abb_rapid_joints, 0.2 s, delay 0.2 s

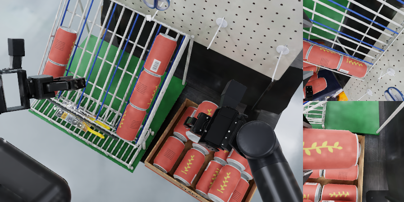R joints -61 -47 76 -91 -135 43 -53, 470 -141 230, 21 23 -95, 6 -97 -23, 64. L joints 12 89 -33 -138 110 -18 12, 389 208 320, 75 -49 -45, -7 -73 68, 71. Camera 140 -177 1111, 35 21 -91, 51 -86 0
T_ROB_R: MoveAbsJ [-60.9,-46.6,75.6,-90.9,-134.7,42.7,-53.4], vmax, fine, tool0;
T_ROB_R: g_MoveTo 64.1;
T_ROB_L: MoveAbsJ [11.7,88.6,-32.7,-137.6,110.3,-17.6,12.4], vmax, fine, tool0;
T_ROB_L: g_MoveTo 70.5;

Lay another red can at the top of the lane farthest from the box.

T_ROB_R: MoveAbsJ [-55.8,-51.1,70.3,-99.2,-137.0,44.1,-34.4], vmax, fine, tool0;
T_ROB_R: g_MoveTo 23.8;
T_ROB_L: MoveAbsJ [8.8,76.8,-32.8,-136.2,117.7,-10.0,6.1], vmax, fine, tool0;
T_ROB_L: g_MoveTo 70.3;
